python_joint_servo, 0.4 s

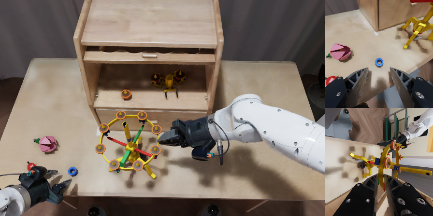R joints 2 -31 -26 -101 -26 -41 3, 391 -41 185, 1 81 -59, 3 59 81, 13. L joints 33 3 17 -121 -68 7 7, 324 277 55, 56 -32 -76, -49 -87 1, 55. Camera 94 -45 861, 52 -1 -85, -1 -100 0
right.servo_j([0.036, -0.541, -0.460, -1.766, -0.456, -0.717, 0.061])
right.gripper.move(0.013)
left.servo_j([0.572, 0.059, 0.294, -2.116, -1.186, 0.115, 0.119])
left.gripper.move(0.055)

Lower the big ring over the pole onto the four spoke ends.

right.servo_j([0.001, -0.557, -0.464, -1.743, -0.493, -0.703, 0.022])
right.gripper.move(0.000)
